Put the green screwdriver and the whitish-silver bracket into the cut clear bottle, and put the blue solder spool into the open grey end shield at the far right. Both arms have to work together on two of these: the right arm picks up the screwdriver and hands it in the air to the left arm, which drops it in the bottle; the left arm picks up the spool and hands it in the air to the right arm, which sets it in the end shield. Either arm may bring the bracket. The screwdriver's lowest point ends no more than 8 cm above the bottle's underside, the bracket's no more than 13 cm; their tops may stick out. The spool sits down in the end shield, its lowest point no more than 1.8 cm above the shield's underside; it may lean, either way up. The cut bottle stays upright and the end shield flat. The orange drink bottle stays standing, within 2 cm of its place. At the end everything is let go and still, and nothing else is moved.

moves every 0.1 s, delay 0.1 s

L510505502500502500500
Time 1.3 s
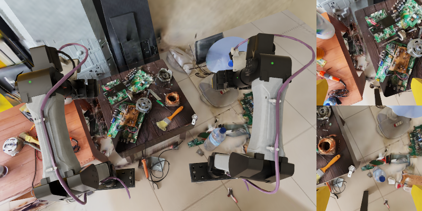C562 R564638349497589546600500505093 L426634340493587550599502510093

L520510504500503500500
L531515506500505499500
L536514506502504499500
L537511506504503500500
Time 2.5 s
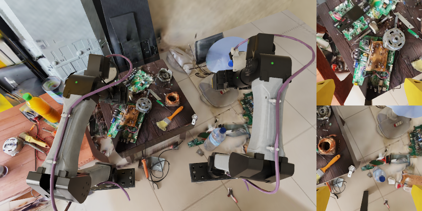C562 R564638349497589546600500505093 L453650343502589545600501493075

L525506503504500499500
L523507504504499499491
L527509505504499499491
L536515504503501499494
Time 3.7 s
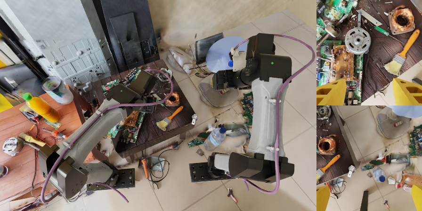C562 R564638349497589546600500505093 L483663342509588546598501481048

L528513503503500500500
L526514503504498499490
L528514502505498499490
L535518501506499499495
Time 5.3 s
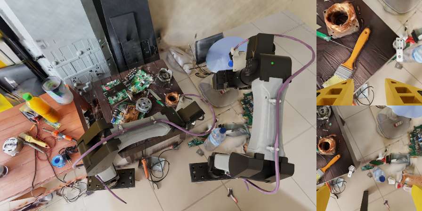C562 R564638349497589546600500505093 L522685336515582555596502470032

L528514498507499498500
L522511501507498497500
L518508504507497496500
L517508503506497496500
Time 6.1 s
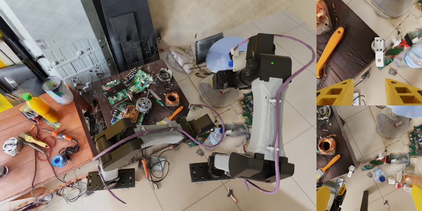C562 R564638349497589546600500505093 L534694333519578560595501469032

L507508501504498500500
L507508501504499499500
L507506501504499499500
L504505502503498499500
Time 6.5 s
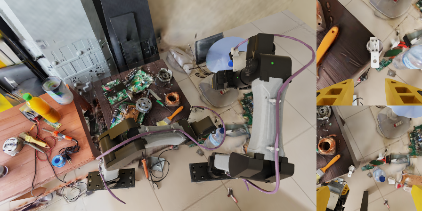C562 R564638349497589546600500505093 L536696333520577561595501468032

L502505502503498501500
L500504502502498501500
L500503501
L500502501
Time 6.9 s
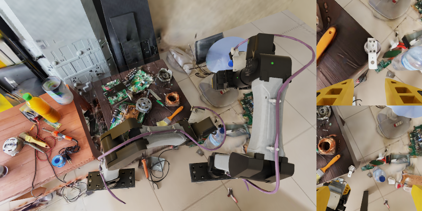C562 R564638349497589546600500505093 L537697333520576561595501468032

L500502501
L500502501
hold
hold
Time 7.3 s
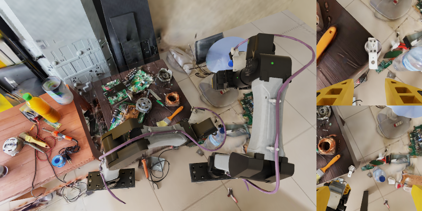C562 R564638349497589546600500505093 L537697333519576562595502469032

hold
hold
hold
hold
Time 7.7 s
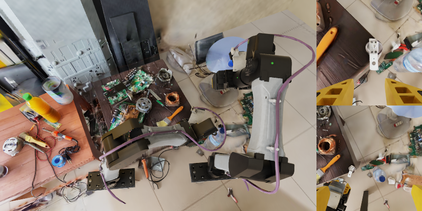C562 R564638349497589546600500505093 L537697333518575563595502470032

L504504504500501500506
L507508507500501500506
L510514511
L511514513
L512507512501502498500
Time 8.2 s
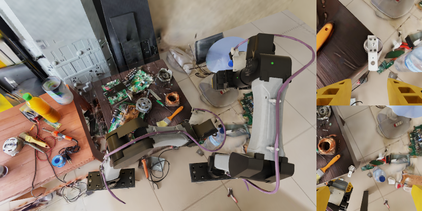C562 R564638349497589546600500505093 L538702334517576562595503470037

L511503513501502497500
L509501513501502497500
L508502512501502498500
L506502510
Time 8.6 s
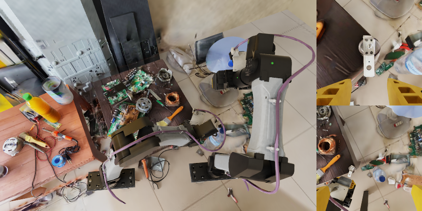C562 R564638349497589546600500505093 L540706335518575563595503470037

L505502509
L505503509
L504503509
L503504509
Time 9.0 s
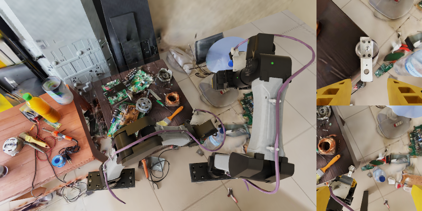C562 R564638349497589546600500505093 L541707336519575564595502469037

L502503508
L502501508
L502500507
L501500506
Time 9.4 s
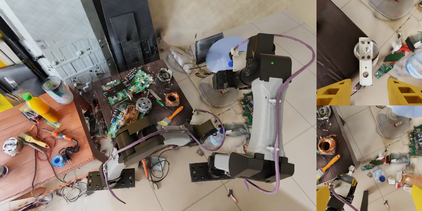C562 R564638349497589546600500505093 L541709337519575564595502469037

L501500505
L501499505
L501500505
L501500504
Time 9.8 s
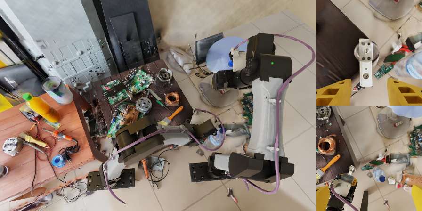C562 R564638349497589546600500505093 L541709337519574564595502469037

L502499502
L504498500
L503498501
L502498501
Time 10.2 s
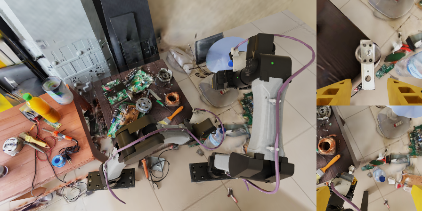C562 R564638349497589546600500505093 L541709338519575563595503468037

hold
hold
hold
L500499500500500500463
L500499500500500500463
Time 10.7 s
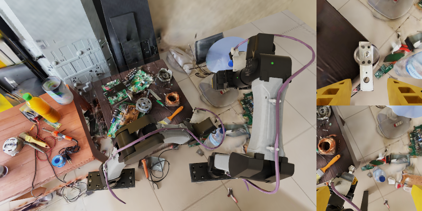C562 R564638349497589546600500505093 L541709338520575563595502468027

L500500500500500500484
L500499500500500500486
L500499500500500500486
L500499500500500500486
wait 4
L499489500
L499477500
L495464501500499500490
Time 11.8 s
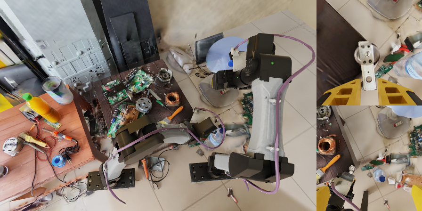C562 R564638349497589546600500505093 L542708338520575563595502468015

L491452502500498499490
L487442502
L489453501
L480462504498494498490
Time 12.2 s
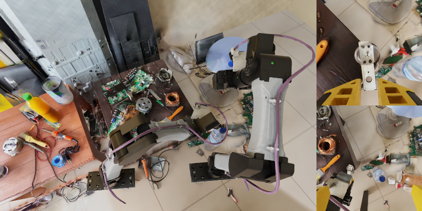C562 R564638349497589546600500505093 L541698340520575563595501469015

L469471507496490499490
L459472512495486498490
L456467515496484495490
L456466514496483494490
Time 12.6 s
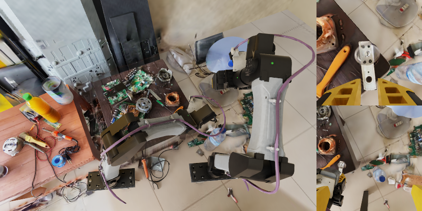C562 R564638349497589546600500505093 L534691344515576563597500477015

L456470512496484494490
L467480505496488496490
L467483504496488496490
L464483504496488495490
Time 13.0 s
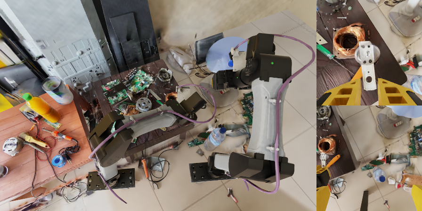C562 R564638349497589546600500505093 L523684350509577563600495492015

L457480508496485494490
L464482504497488495490
L463485502496488496490
L462489500495488496490
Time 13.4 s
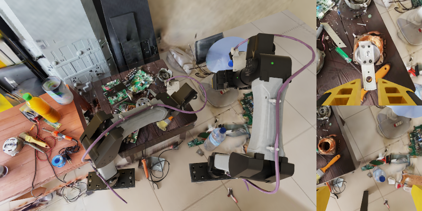C562 R564638349497589546600500505093 L513680355505578562599490505015

L454488503495485496490
L463488500497488496490
L464487499497488496490
L463489498496488496490
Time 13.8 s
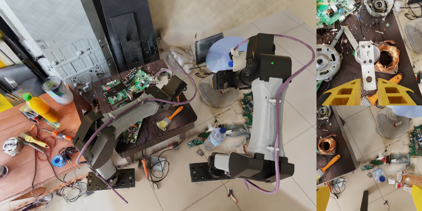C562 R564638349497589546600500505093 L502677359500579561598487518015

L455488502496485495490
L464489499497488496490
L466486498498489495490
L465486497498488495490
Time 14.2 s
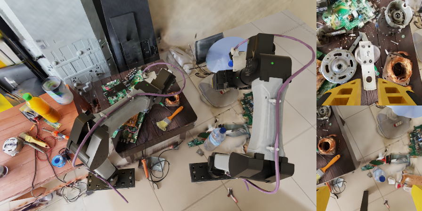C562 R564638349497589546600500505093 L491675362494581558594485530015

L457483501497485494490
L466485498498488495490
L469483498499488494490
L468482498500488493490
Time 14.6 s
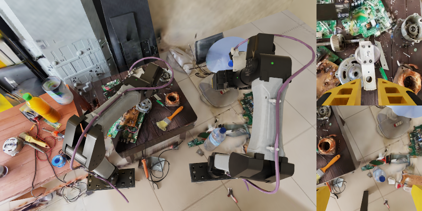C562 R564638349497589546600500505093 L480673365490583556589483543015

L460479501500485493490
L468480499500488494490
R495504504499498500500 L471480498501488494490
R489509507499495500500 L470481497500488494490
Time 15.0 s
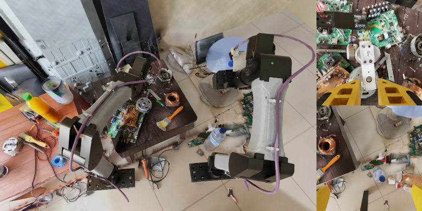C562 R564638349497589546600500505093 L469670368486583554582479554015

R485513510498493500500 L460480499500485493490
R477521516497490499487 L456478500501484493490
R473524521497488499487 L459479499501484493490
R469527524497487498493 L462480498501485492490
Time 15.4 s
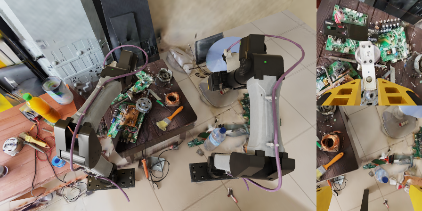C562 R559642351494591542599501513085 L456666371482584552571475565015

R478519520499491499500 L474484496501489494490
R477518519498491498483 L473486496501489494490
R475519518497490497483 L471489496501488494490
R467524519495488497491 L464486498501486493490
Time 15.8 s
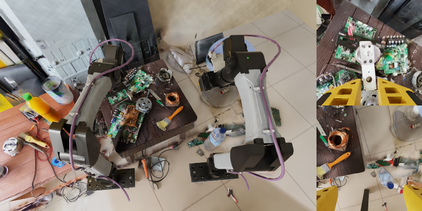C562 R550649356489592537597501525069 L445662373479584551561470573015

R476520515496491497500 L472489498501488494490
R477519514496491497483 L474491498500489494490
R475519513495491496483 L473496498499489493490
R467523515494488496491 L465497500499486492490
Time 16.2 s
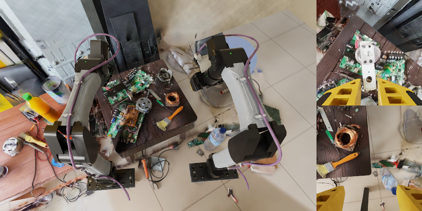C562 R541656359487595529593502536053 L434657374477583551550465579015

R474516513496490497500 L473499499499489494490
R475513514498491497483 L475499499500489494490
R473512514499490497483 L474499499500489493490
R465517516497487497490 L465496500501487492490
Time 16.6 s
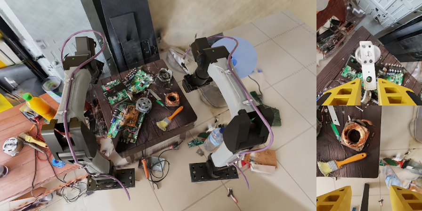C562 R532663361487597519589503545037 L423656375474583550538461584015

R473515513497489497500 L473498499501489493490
R474516512498490497487 L475499499501490493490
R472516511498490497487 L475500499501490492490
R465519512498488497493 L466498501502487492490
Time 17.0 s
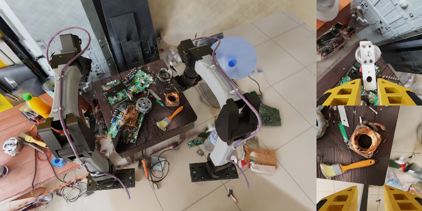C562 R523670364488598512584504554023 L412654376472582549526457587015

R472516510498490497500 L473500499501489493490
R473518509498490497500 L475501499501490493490
R472518509498489496500 L474501499502490492490
R466522510497487496500 L466500500503488491490
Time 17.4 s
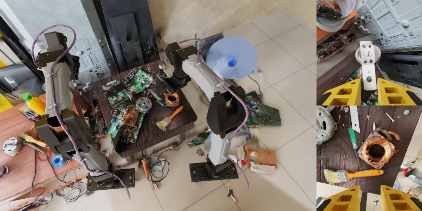C562 R514676366489599507579504561020 L400652377469582549513453587015

R473519507497489496500 L474502499502490493490
R477522504496490496500 L475503499502490492490
R480523503496490496500 L477503499503490492490
R478526503495489496500 L473502500503489491490
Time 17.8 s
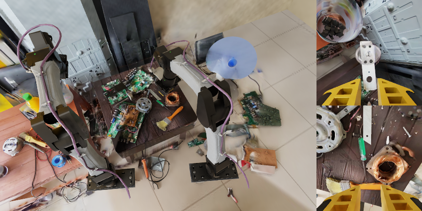C562 R504683368491600503572505569020 L389652378468581548501450586015

R480526501495489496500 L474503498503489492490
R487522501497492497500 L481505499502490492490
R493516501498495498500 L488507498502492492490
R496512502500497499500 L491507499502493493490
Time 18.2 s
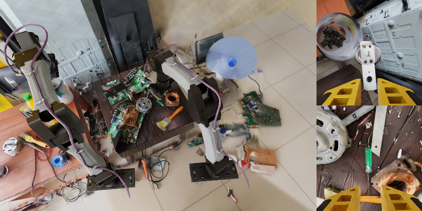C562 R499691369493600498567506574020 L378651377466581548489446584015

R497513501499497498500 L493506498501494493490
R497515500499498498500 L494505499501494494490
R499517498498498498500 L495504500501495495490
R499517497498498497500 L496506499501495495490
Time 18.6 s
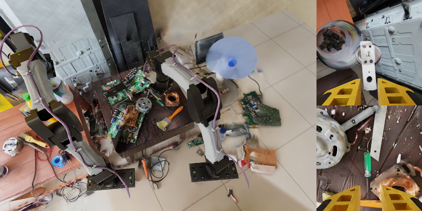C562 R498692370492600499567506574020 L375652377465581547483445582015

R499518496497498497500 L495506499501495494490
R500517496497498497500 L495506499501495495490
R500516495497498497500 L498505499501496495490
R501513494497498497500 L502505499500498496490
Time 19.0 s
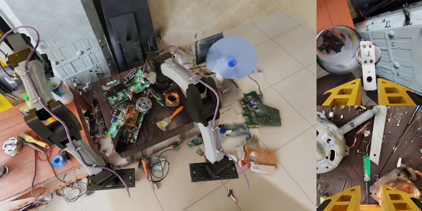C562 R498694371492600500567505574020 L372653377465581547478444580015

R501512494497498497500 L504504500500499496490
R501512493497498497500 L503504500500499497490
R502511493497498497500 L503504500500499497490
R502510494497498497500 L503504499499499497490
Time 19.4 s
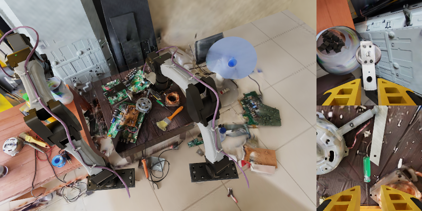C562 R498695371492600499566506574020 L372653377465581547477444580015

R501506497498498498500 L503504499499499497490
R501503499 L503504499
L502502499
hold
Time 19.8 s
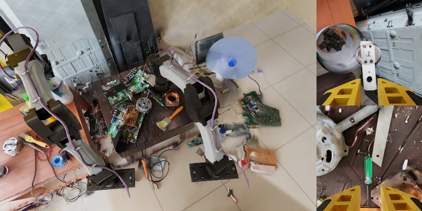C562 R498698370494600497565506575020 L372653377467582546475445580015

hold
hold
hold
hold
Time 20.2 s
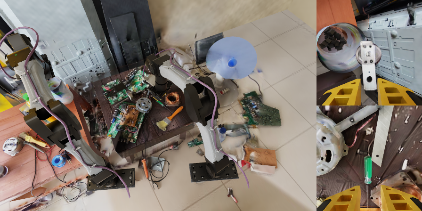C562 R498698370494600497565506576020 L373654377467582546475445580014

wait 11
R500499500501501498500 L498504501500500498490
R499500499502501497500 L496509501499500496490
R499501499504502495500 L493515502498501492490
R499502499504503494500 L492519500496501490490
R500504500505504493500 L493521499496501488490
R501505501506505493500 L497522497495501488490
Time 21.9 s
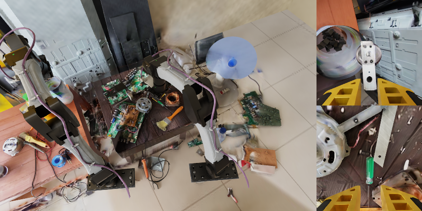C562 R497698369499600500564501577020 L369657379472585545471448580014

R502507502506505493500 L502522497495501487490
R502509502506505493500 L504521496496501488490
R502508503505505495500 L505516495497501490490
R501510504505505496500 L505513495497501491490
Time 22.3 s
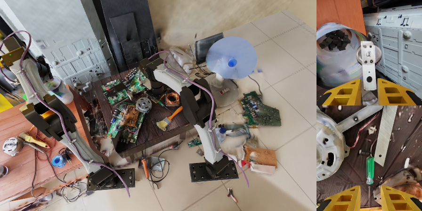C562 R496699368505600504565493576020 L368663379481589542467454582014

R502513504504504497500 L503511496497501492490
R502515504503504497500 L503511497498501493490
R501513504503504498500 L503510495497501494490
R500513504502503499500 L504510494497500494490
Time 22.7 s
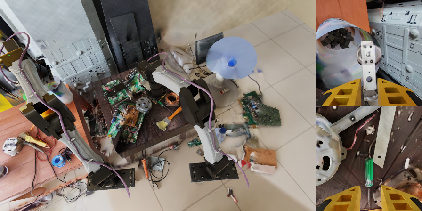C562 R496700368508599507566490575020 L369666379487590541465457583014

R501515503502503499500 L503511495497500494490
R501516502 L503511496497500494490
R501516502 L502510496498500494490
R501513502 L502507496498500495490
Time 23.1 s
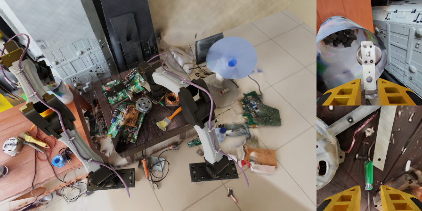C562 R497702368509599508566489574020 L369668379490591540464459584014

R501511502 L502505495498500496490
R501510502 L502503496499500497490
R501509502 L503503496499500497490
R501508502 L502504496
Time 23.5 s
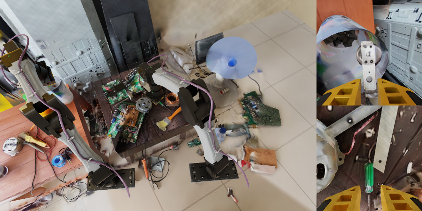C562 R496703369508599508566488574020 L369669379491591539463460584014

R501508502 L502504495
R501505501 L502504496
R500503501 L502504496
L502503497
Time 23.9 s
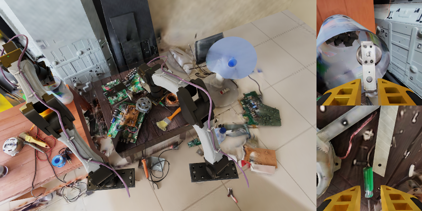C562 R497705369509599508568488573020 L369669378492592540462461584014

L502503498
L502503498
L501502499
hold
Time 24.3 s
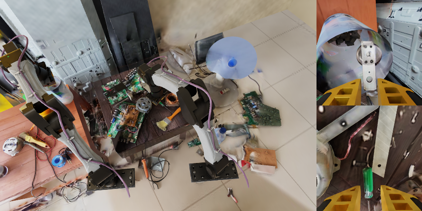C562 R497705369509599509568487572020 L369670378494592539462462584014

hold
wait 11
R500502500 L500498500500500501514
R500505500 L500499500500500501508
R500506500 L500499500500500501507
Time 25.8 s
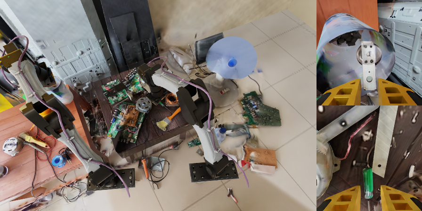C562 R497706369509599509568487572020 L369670378494592538462462584020

R499508500
R499510500
R500511500
R500511499
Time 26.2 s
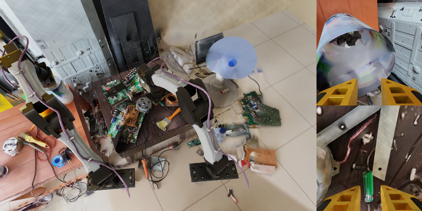C562 R496707369509599509568487572020 L369670378494592538462462584023

R500508499
R500506499
R500504499
R500505498
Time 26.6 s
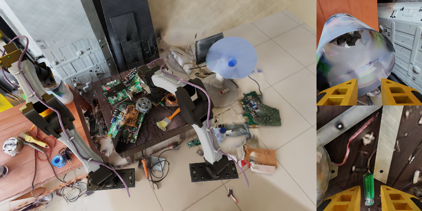C562 R496708369510599508568487572020 L369670378494592538462462584023

R500504498
R500504498
R500503499
hold
L499498500
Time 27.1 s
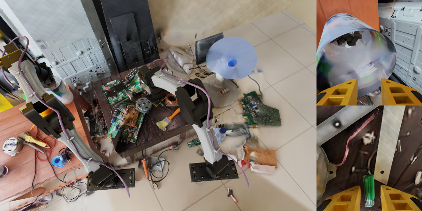C562 R497709369510599508568487572020 L370670377494592538462463585023

L499498501
L499497501
L499498501
L499498500
L499498500
L500498500
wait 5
R499501499499500500480
